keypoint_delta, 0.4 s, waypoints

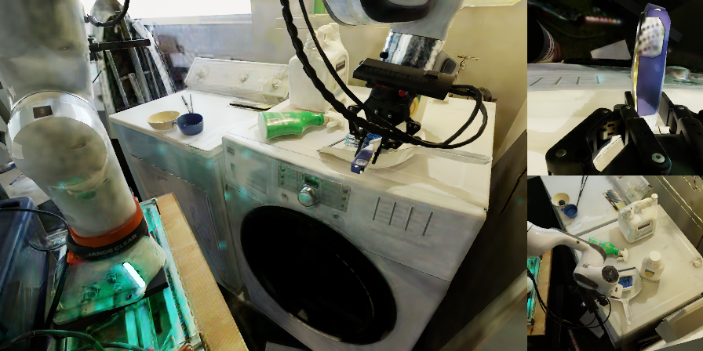R 198 280 461, -24 97 -8, -82 -16 54, 31. Camera 441, -4 57 82, 100 7 0

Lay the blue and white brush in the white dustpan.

R498499500473494517524504484
